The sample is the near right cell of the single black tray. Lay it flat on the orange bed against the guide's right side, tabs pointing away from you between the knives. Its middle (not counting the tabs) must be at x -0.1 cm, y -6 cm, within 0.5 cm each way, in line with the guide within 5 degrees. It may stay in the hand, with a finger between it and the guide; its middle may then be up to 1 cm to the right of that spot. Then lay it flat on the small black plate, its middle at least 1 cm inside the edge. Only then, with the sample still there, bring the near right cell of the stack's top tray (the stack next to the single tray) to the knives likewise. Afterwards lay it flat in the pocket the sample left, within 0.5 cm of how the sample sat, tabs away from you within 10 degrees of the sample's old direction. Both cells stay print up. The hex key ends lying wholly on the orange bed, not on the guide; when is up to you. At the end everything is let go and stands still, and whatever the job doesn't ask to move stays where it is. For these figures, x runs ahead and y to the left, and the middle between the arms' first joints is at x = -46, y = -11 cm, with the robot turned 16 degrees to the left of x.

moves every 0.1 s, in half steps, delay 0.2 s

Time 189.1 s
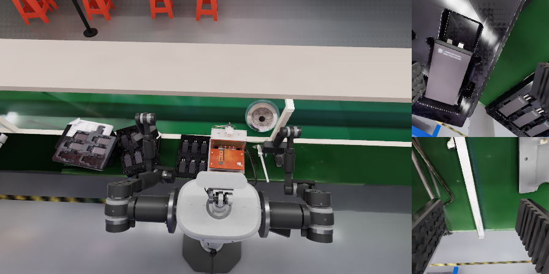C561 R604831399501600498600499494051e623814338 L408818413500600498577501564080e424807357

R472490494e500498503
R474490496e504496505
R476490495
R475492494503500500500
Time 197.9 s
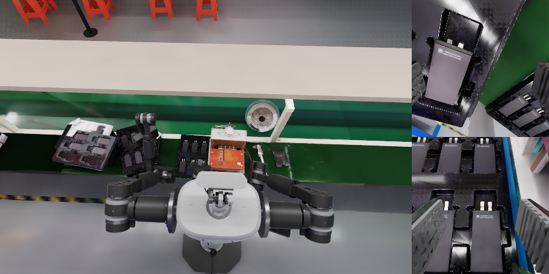C561 R490839390506567574600500492050e571800342 L408818413500600498577501564080e424807357

R502514497
R504512495e503516482
R504510498503500500500e504516481
R504512495
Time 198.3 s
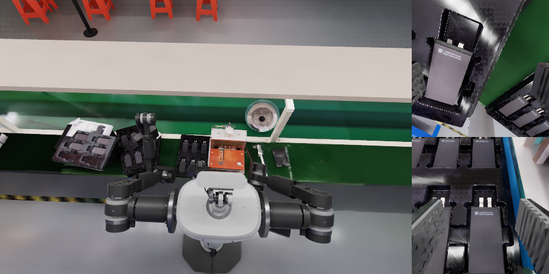C561 R490843390506565576600500492050e572801340 L408818413500600498577501564080e424807357

R502510497503500500500
R503508500
R504506498
R503504500
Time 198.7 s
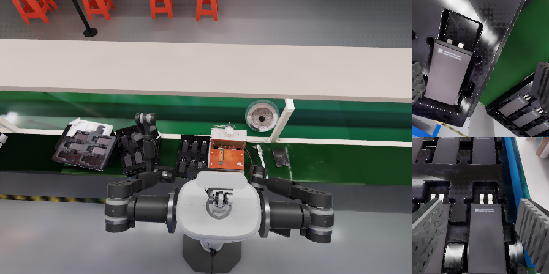C561 R490845389506564576600500492050e572803337 L408818413500600498577501564080e424807357

R503504500503500500500e502512484
R503504500e502514480
R504506495
R502504497
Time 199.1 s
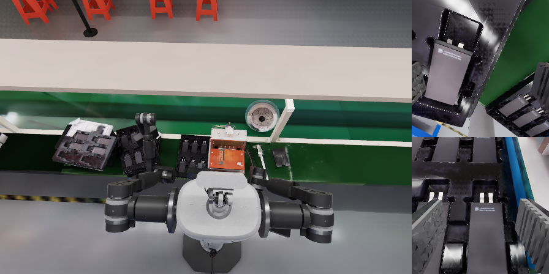C561 R490846389506563577600500492050e572805335 L408818413500600498577501564080e424807357

R503502500
R503502500502500501500
R502502501
R503502500503502500500
